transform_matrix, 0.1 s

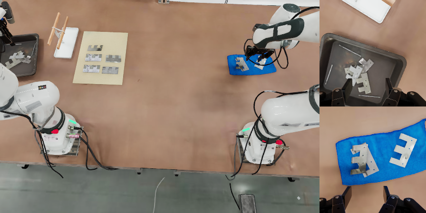R 411 -522 124, -1 -1 -100, -9 -100 1, 63. L 412 818 197, -3 3 -100, -87 -50 2, 64. Camera -285 1 1067, 37 0 -93, 4 -100 2
right matrix: 0.996 -0.093 -0.008 0.411 -0.093 -0.996 -0.006 -0.522 -0.007 0.007 -1.000 0.124; gripper: 0.063
left matrix: 0.499 -0.866 -0.032 0.412 -0.866 -0.500 0.026 0.818 -0.039 0.015 -0.999 0.197; gripper: 0.064

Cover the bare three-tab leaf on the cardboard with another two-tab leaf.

right matrix: 0.996 -0.091 -0.008 0.410 -0.091 -0.996 -0.005 -0.520 -0.007 0.005 -1.000 0.124
left matrix: 0.531 -0.848 0.002 0.411 -0.848 -0.531 -0.001 0.855 0.002 -0.002 -1.000 0.177; gripper: 0.063
